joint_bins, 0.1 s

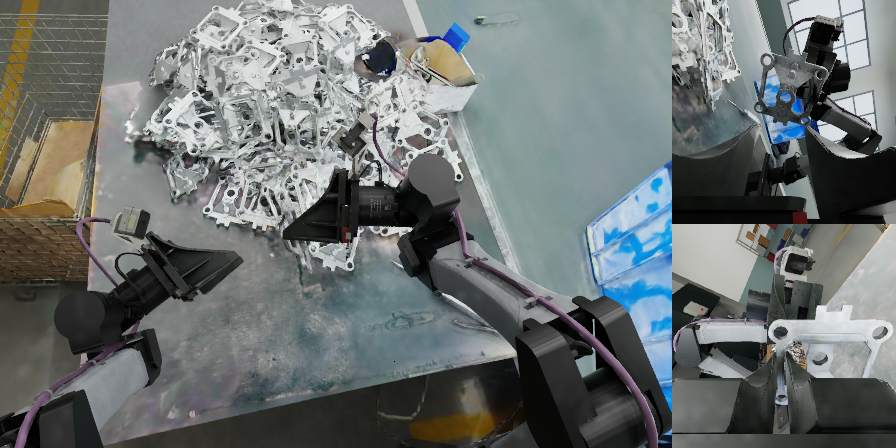R joints 8 102 58 49 -67 64, 379 -7 245, 26 96 4, 50 -10 -86, 7. L joints 5 110 46 80 70 -89, 381 92 195, 42 -90 10, -29 -3 96, 53. Camera 124 -4 763, 43 -11 -90, -25 -97 0

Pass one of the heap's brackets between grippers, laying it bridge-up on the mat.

129 131 127 139 131 139 0 128 127 127 127 127 129 154
